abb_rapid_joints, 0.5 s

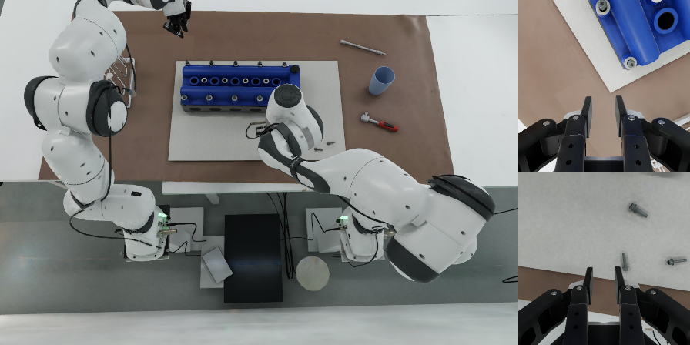R joints 1 -31 51 -149 26 133 26, 264 -71 119, 11 7 -99, 15 -99 -5, 27. L joints -6 15 -15 -91 4 108 102, 633 259 216, 3 2 -100, -87 50 -1, 27. Camera -181 -22 1149, 29 0 -96, 0 -100 0
T_ROB_R: MoveAbsJ [0.6,-30.9,50.8,-148.6,26.4,132.6,25.7], vmax, fine, tool0;
T_ROB_R: g_MoveTo 27.0;
T_ROB_L: MoveAbsJ [-5.8,14.6,-14.7,-90.9,4.4,108.1,102.0], vmax, fine, tool0;
T_ROB_L: g_MoveTo 27.0;

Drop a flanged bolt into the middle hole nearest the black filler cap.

T_ROB_R: MoveAbsJ [4.4,-37.7,60.9,-163.8,27.5,151.7,26.1], vmax, fine, tool0;
T_ROB_R: g_MoveTo 27.1;
T_ROB_L: MoveAbsJ [-5.9,17.2,-14.6,-88.3,3.3,106.4,103.0], vmax, fine, tool0;
T_ROB_L: g_MoveTo 27.5;
